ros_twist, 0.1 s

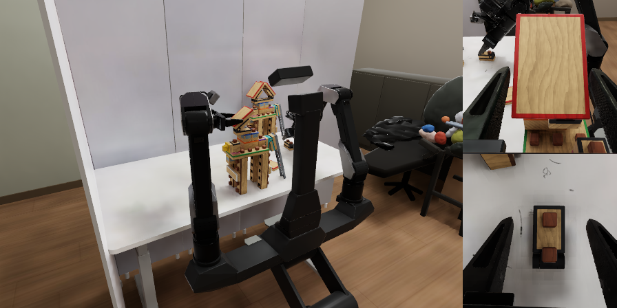R 459 -383 59, 70 -11 -70, -16 -99 0, 62. L 246 84 299, -7 -100 -3, -100 7 0, 72. Camera -638 602 613, 79 -45 -41, -49 -87 0

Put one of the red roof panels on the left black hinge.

right_twist: {linear: {x: 0.000, y: 0.000, z: 0.000}, angular: {x: 0.00, y: 0.00, z: 0.00}}
right_gripper: {position: 0.063}
left_twist: {linear: {x: 0.003, y: 0.000, z: 0.005}, angular: {x: 0.00, y: 0.00, z: 0.00}}
left_gripper: {position: 0.073}
